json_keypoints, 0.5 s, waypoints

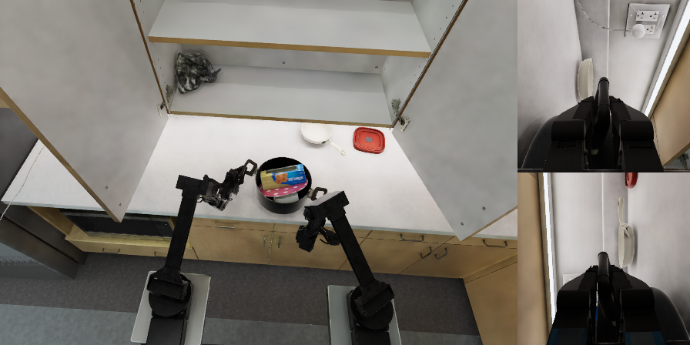R 424 -214 114, 92 -39 -2, -2 -1 -100, 12. L 567 121 101, 92 -39 -4, 4 0 100, 14. Camera -176 42 1183, 56 1 -83, 5 -100 2
{"right": {"points": [313.1, -167.5, 115.8, 424.1, -213.7, 129.6, 423.4, -213.9, 97.7]}, "left": {"points": [456.3, 168.5, 106.0, 567.3, 121.3, 118.4, 565.9, 121.4, 84.3]}}

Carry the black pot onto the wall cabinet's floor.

{"right": {"points": [314.4, -166.4, 122.9, 424.6, -214.2, 132.1, 424.4, -214.1, 112.1]}, "left": {"points": [458.5, 168.8, 119.2, 568.9, 121.3, 127.0, 568.5, 121.4, 107.0]}}
